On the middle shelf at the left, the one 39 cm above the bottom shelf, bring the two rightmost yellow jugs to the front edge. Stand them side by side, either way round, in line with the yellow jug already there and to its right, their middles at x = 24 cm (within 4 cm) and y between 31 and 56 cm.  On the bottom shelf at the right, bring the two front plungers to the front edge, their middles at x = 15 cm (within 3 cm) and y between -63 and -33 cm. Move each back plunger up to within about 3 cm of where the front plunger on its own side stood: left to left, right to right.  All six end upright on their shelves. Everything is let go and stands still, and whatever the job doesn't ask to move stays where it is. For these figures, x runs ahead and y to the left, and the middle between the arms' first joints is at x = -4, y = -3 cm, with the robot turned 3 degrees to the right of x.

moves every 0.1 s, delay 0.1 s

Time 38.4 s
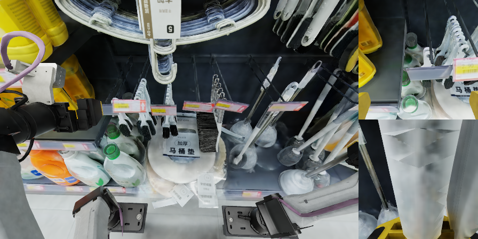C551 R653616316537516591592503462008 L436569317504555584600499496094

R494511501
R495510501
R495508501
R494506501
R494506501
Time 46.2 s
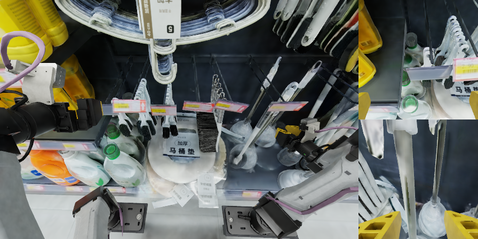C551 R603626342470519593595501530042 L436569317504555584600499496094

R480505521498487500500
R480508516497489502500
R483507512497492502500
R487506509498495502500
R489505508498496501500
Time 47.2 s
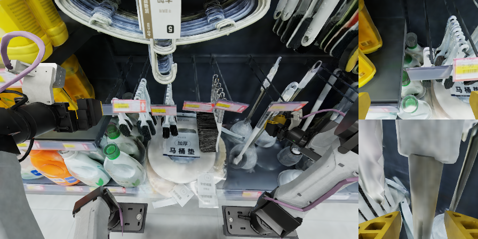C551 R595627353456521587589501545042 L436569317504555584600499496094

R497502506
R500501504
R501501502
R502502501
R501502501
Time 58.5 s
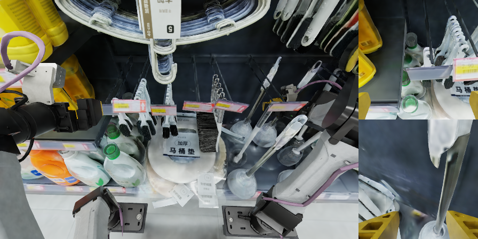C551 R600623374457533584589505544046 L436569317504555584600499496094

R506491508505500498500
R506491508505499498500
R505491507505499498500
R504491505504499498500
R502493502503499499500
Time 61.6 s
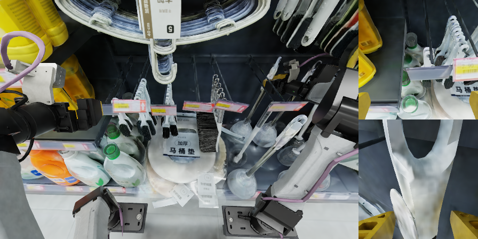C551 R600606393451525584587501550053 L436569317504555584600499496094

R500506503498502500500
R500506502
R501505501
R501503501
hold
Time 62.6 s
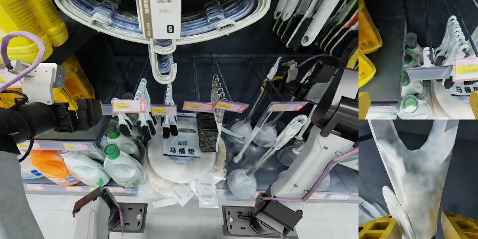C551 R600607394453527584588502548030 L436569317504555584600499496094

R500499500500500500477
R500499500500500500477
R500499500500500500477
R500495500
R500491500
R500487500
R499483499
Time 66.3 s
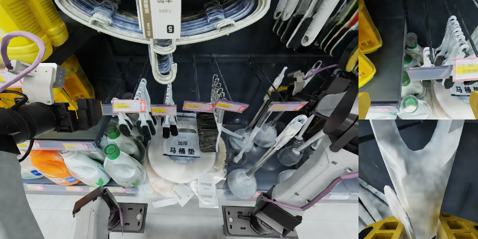C551 R597607375451527583586500551023 L436569317504555584600499496094

hold
R500501499499501500540
R500501500499501500540
R500500500500501500531
R503494504503500497500
R504492505505500496500
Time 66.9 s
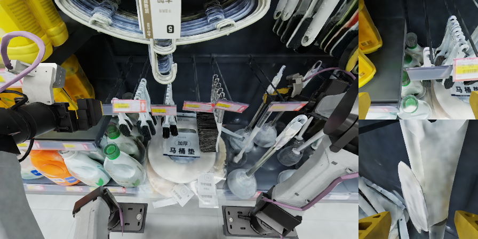C551 R596609374450529582586507550061 L436569317504555584600499496094

R504492505505500496500
R504492505505500496500
R503493504504500497500
R502494503502500498500
R502505503502500499500
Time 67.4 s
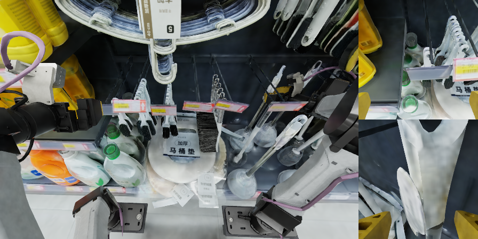C551 R596608374451528583586504550061 L436569317504555584600499496094

R503515503502499499500
R503530504502498500500
R502547503500496502500
R500559503499495504500
R497556502500494504500
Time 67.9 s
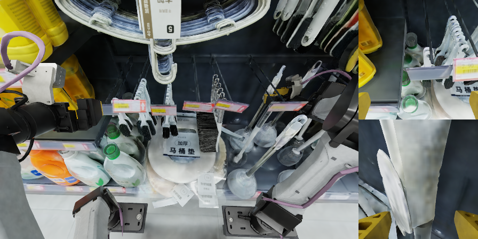C551 R598614377451526583586500551061 L436569317504555584600499496094

R495545502501494503500
R494535501502494502484
R494528501503495501484
R494524502502495501491
R494522502502495501500
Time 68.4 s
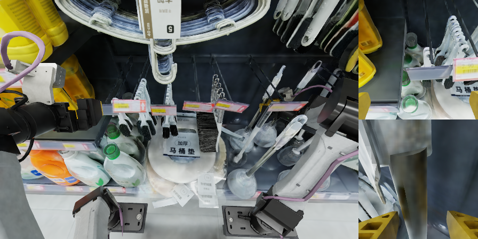C551 R599629378448524582585502553046 L436569317504555584600499496094

R494519501501495502500
R494518501501496502500
R493518500500496502500
R493518500500496502500
R494519500500496503500
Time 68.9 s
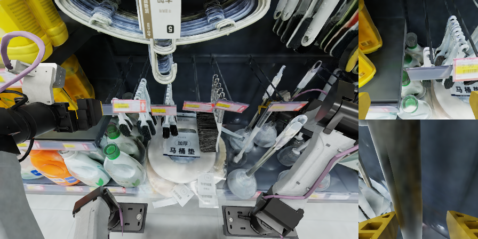C551 R599632379447523582584500554046 L436569317504555584600499496094

R493518499500496503500
R493516498499496503500
R493513498499497503500
R493511498498497503500
R493512498498497503500
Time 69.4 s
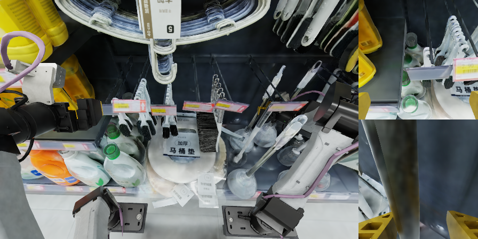C551 R600634380447522582584499555046 L436569317504555584600499496094

R493512497498497503500
R493512497498497503500
R494508498498498503500
R495504499
R497501500
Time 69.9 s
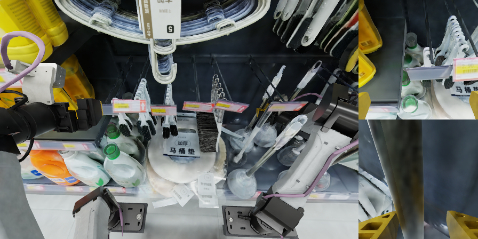C551 R598637379445522580582502557046 L436569317504555584600499496094

R498500499
R499501499
hold
hold
R500501500499500500460
R500500499499500500460
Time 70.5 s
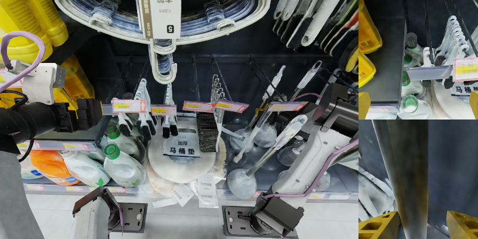C551 R598637379444522580582502557036 L436569317504555584600499496094

R500500500500500500474
R501500500500501499489
R501500501500501499491
R502499501500501499491
R502496501500501499491
R502492501
R502488501
R502484501
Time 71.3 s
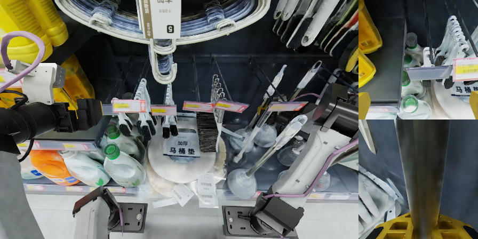C551 R597637379443522579582503558009 L436569317504555584600499496094

R503485493
R505485486500503499491
R505485474501504499491
R505485465501505500491
R502485459502505499491
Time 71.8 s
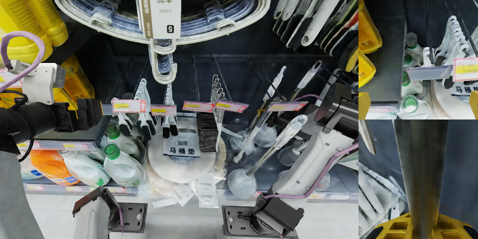C551 R596637372445524580583504556009 L436569317504555584600499496094

R498485459503504499491
R496485470504502498492
R493485476504501498492
R492485480505500498492
R492485480505500498492
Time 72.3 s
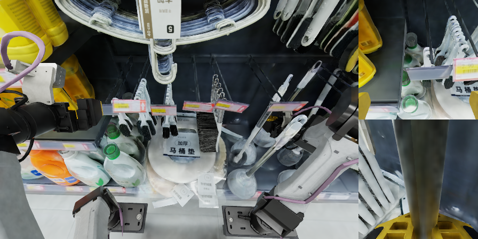C551 R594637360448525582585506552009 L436569317504555584600499496094

R494486483505500498492
R496488486505500498492
R497488490505500498492
R499491493504500498492
R500493496504499499492
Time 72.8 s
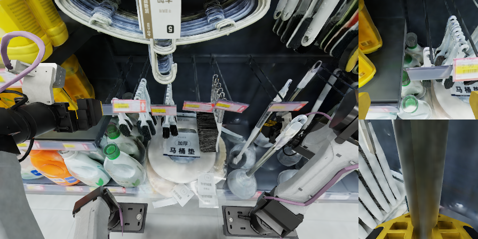C551 R591637354449524583586504551009 L436569317504555584600499496094

R501494497504499499492
R501497497503499499492
R501500498503499499492
R501500498503499499492
R501500498503499500492
R501500498503500500492
R501500498
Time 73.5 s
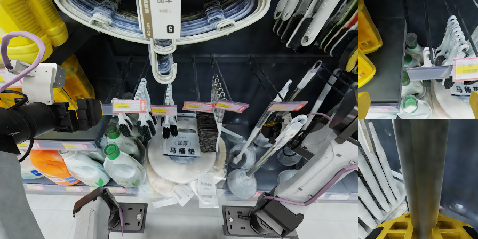C551 R591637354449523583586503552009 L436569317504555584600499496094

R501500497
R502499497
R501499498
hold
hold
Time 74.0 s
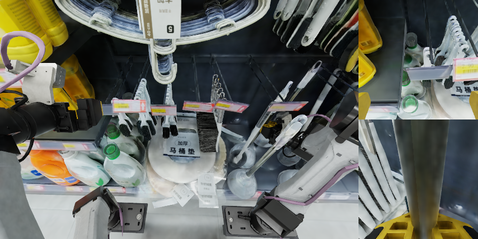C551 R591637354449522583586502551009 L436569317504555584600499496094

hold
hold
hold
R500499500501499499538
R500499500500499499537
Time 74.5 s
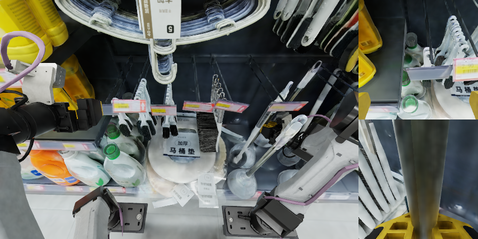C551 R592637354450522583586502551019 L436569317504555584600499496094

R505499493500500500527
R508499487
R518500481499502500500
R523499478499503499500
R530497492498507498500
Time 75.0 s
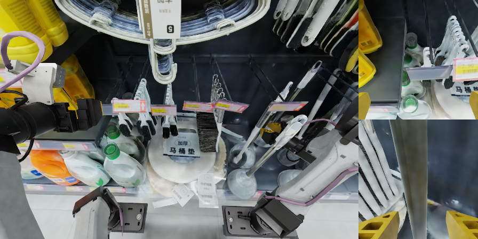C551 R598639348453523585588503548045 L436569317504555584600499496094

R533496506497510498500
R527495513497509498500
R530496523496512498500
R534498528495515498500
R529501526495513499500
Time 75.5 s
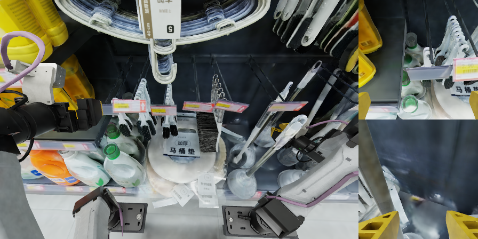C551 R609637351464525590593501537045 L436569317504555584600499496094

R530501530496514500500
R532501531497516500500
R531500531497515500500
R529498529498515500500
R526497527499514500500
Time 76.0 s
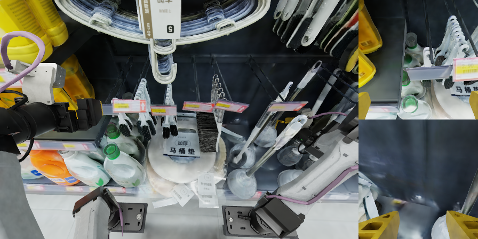C551 R619637361477527593597502523045 L436569317504555584600499496094

R523498524499513500500
R519500521499512500500
R515500516499509500500
R513499514500508500500
R512499513500507499500
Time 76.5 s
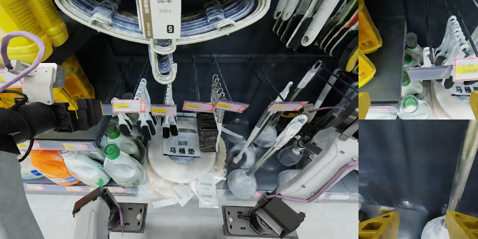C551 R624637366486527595599502514045 L436569317504555584600499496094

R512499514500507499500
R511498515500507499500
R511498515500506499500
R510498514500506499500
R508499511500505499500
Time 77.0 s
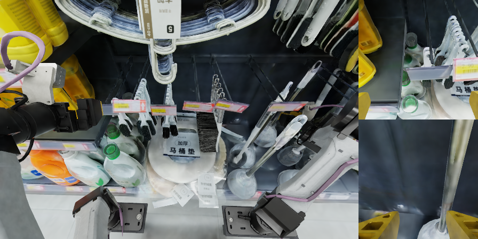C551 R627636369490527596600503509045 L436569317504555584600499496094

R506500508500505499500
R505500507500504499500
R504500507500503499500
R503500506
R503500506
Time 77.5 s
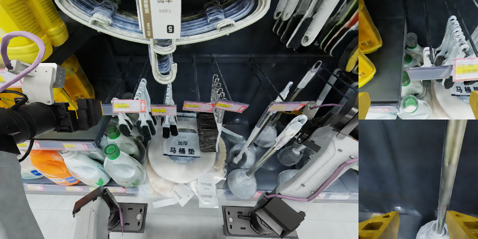C551 R628636370493527596600503507045 L436569317504555584600499496094

R503499506
R503499504
R502499502
hold
hold
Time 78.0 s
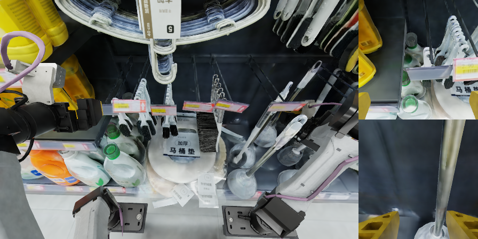C551 R629636372495527596600502505045 L436569317504555584600499496094

hold
hold
R505499507501504500495
R510497514502509500495
R515496523503513500500
R516495525503515500500
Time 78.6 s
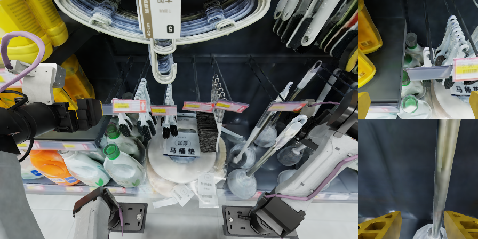C551 R630636375500526596600502499041 L436569317504555584600499496094

R517494523503514499500
R516495518503512499500
R514496514502509499500
R512497512502507500500
R508498510501505500500
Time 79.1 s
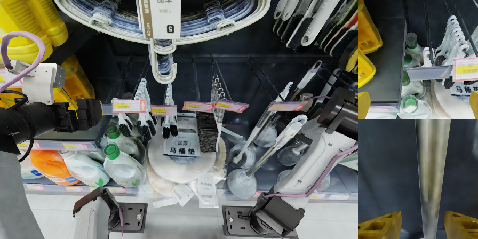C551 R634635383511524596599501488041 L436569317504555584600499496094

R506498509501504500500
R504499508
R504500508
R504500508
R503501506
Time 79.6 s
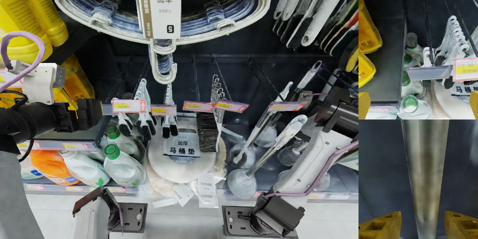C551 R635635387514522597599501485041 L436569317504555584600499496094

R502502503
R500504501
R500505500
R500505500
R500505499
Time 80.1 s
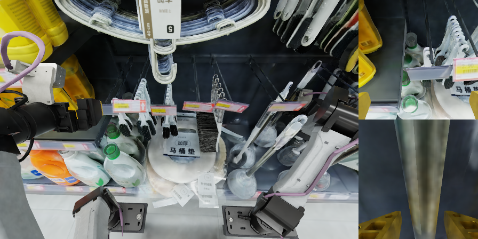C551 R636634388515521597599500485041 L436569317504555584600499496094

R500504499
R500503499
hold
hold
hold
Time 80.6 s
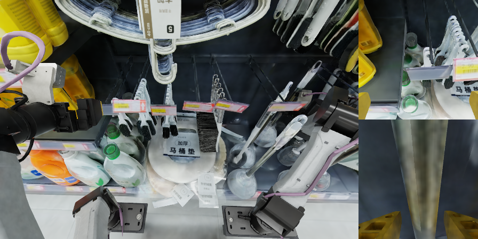C551 R636635388515523596599501485041 L436569317504555584600499496094

hold
R500500500500500500460
R500500500500500500460
R500500500500500500481
R500500500500500500489
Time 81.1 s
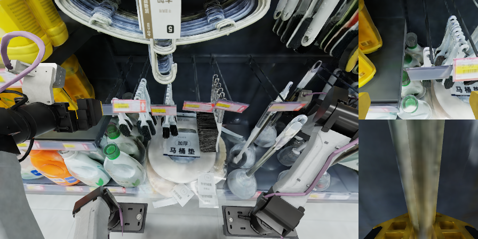C551 R636635388515523596599501484011 L436569317504555584600499496094

R500499500500500500490
R500499500500500500490
R500495500
R500491500
R500487500
R500484500
R498484492
R496484484
R493485471
R491484462
R493484455502501499491
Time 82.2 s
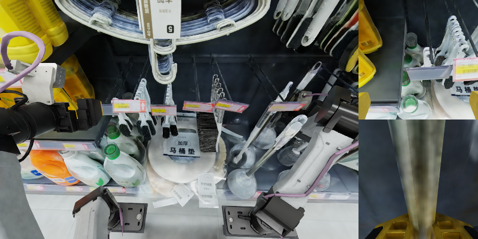C551 R633635382515525596599502484010 L436569317504555584600499496094

R495484452
R497484460503500498491
R497484461503500498491
R497484459503500498491
R496484461503500497491
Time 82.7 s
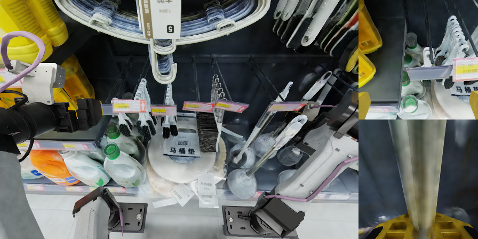C551 R632635366518526595598503481010 L436569317504555584600499496094

R496484459503500497491
R494483458503500496491
R494483466503499496491
R492483465503499496491
R490483466503499496491
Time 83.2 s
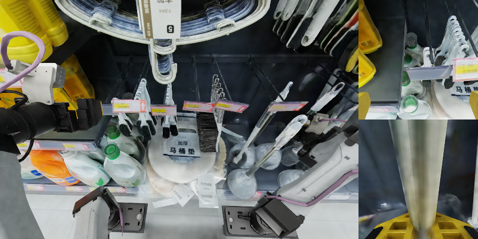C551 R631634351520526594597505478010 L436569317504555584600499496094

R490483472503499496491
R490483474504499496491
R489483478504498495491
R488483478504497495491
R490484480504497495491
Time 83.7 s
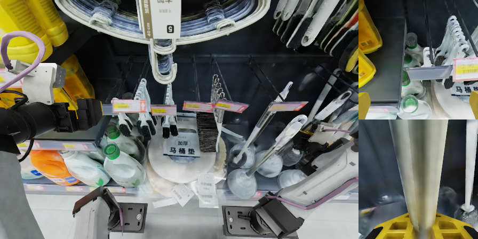C551 R628634339522527594597505475010 L436569317504555584600499496094

R491485484504497495491
R492486488504497495491
R493489493504498495491
R495491496503498495491
R496493498503498496491
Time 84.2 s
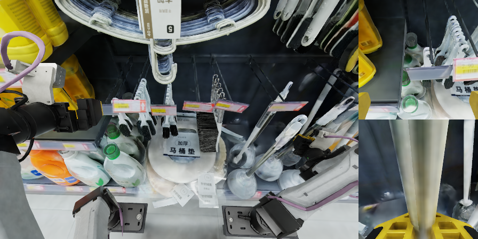C551 R626634336522526594597504476010 L436569317504555584600499496094

R497495498503498496491
R497498498503498496491
R497500498503498496491
R498499498502499497491
R498499497
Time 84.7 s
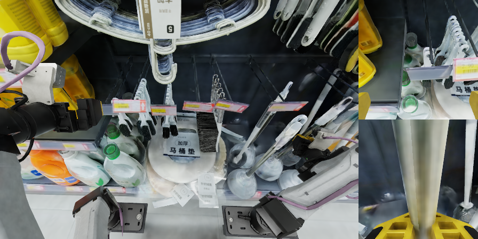C551 R625635336521523595597503478010 L436569317504555584600499496094

R499499497
R499499496
R499499496
R499499496
R499499497
R499499497
R500499498
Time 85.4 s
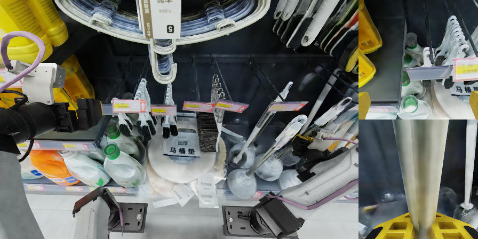C551 R625635335521523595597502478010 L436569317504555584600499496094

hold
hold
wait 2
R501499500500500499540
R500499500500500499540
R500499500500500500535
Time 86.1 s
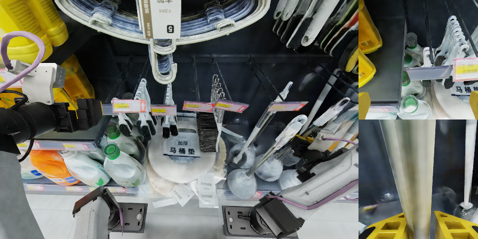C551 R625635335522523595597502477048 L436569317504555584600499496094

R500499501500499500508
hold
hold
hold
hold
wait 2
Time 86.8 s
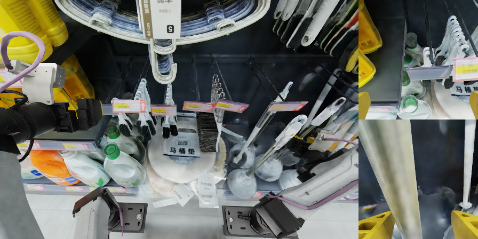C551 R625635335522523595597502477055 L436569317504555584600499496094

R498498492
R495498482
R492494470498500500500
R488492463496499501500
R487487468494498501500
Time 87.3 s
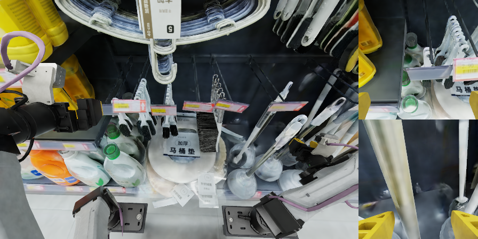C551 R625633327524524594597502475055 L436569317504555584600499496094

R486489474492497502500
R482495480489497506500
R480500482487498509500
R481501483486498512500
R484500484486499512500
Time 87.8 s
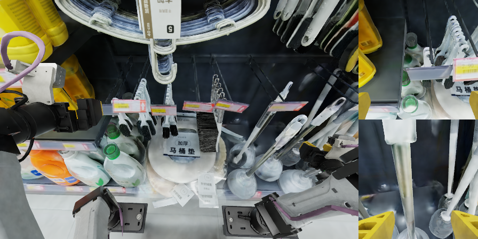C551 R623623318525532592597495476055 L436569317504555584600499496094

R486496484485500512500
R484495483483501512500
R483492482481501512500
R483489480480501512500
R481486477478502513500
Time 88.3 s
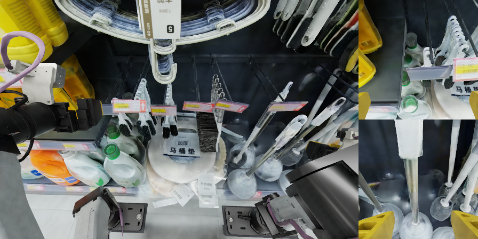C551 R621613314523547586597495477055 L436569317504555584600499496094

R478484475476502514500
R475482473475502514500
R473481472475501514500
R473486474477501513500
R473489475479500513500
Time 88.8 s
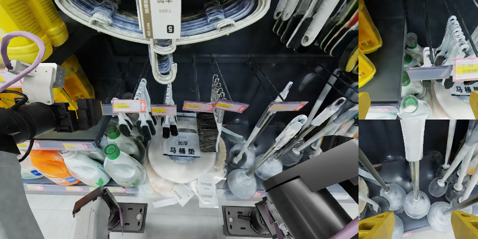C551 R618599307521567571597496476055 L436569317504555584600499496094

R478498481485500511500
R483504487490500508500
R488509492493500507500
R492507495495500505500
R495505496497501503500
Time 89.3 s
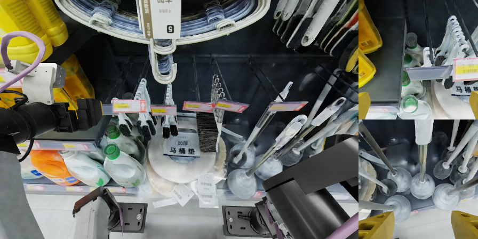C551 R613598302516576563597500476055 L436569317504555584600499496094

R497503497497501502500
R498502499
R498501499
hold
hold
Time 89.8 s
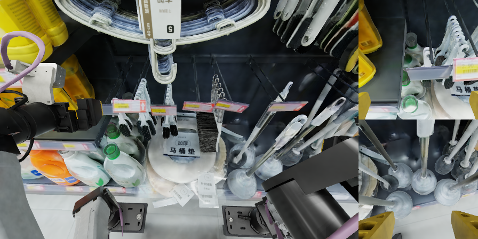C551 R612599301515578561597501475055 L436569317504555584600499496094

hold
R500499502
R501499501
hold
R501499500
